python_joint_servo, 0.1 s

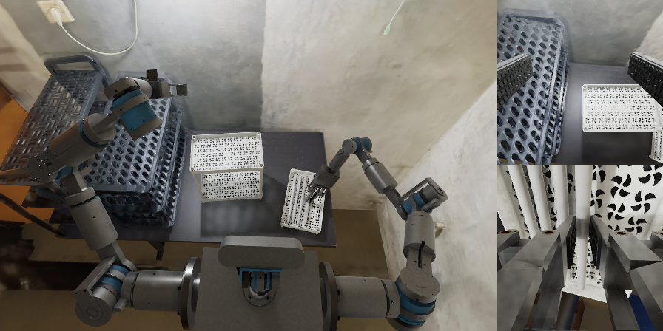R joints -28 65 29 -54 82 92 33, 472 -233 60, -21 30 -93, -19 -95 -26, 13. L joints -46 70 -15 -79 -87 109 -63, 536 288 676, 70 7 -71, 10 -100 0, 92. Camera -105 6 1318, 52 3 -86, 3 -100 -2
right.servo_j([-0.482, 1.136, 0.500, -0.947, 1.428, 1.610, 0.574])
right.gripper.move(0.013)
left.servo_j([-0.800, 1.221, -0.254, -1.387, -1.513, 1.898, -1.102])
left.gripper.move(0.092)

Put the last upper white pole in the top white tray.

right.servo_j([-0.481, 1.143, 0.500, -0.929, 1.429, 1.614, 0.566])
right.gripper.move(0.024)
left.gripper.move(0.093)
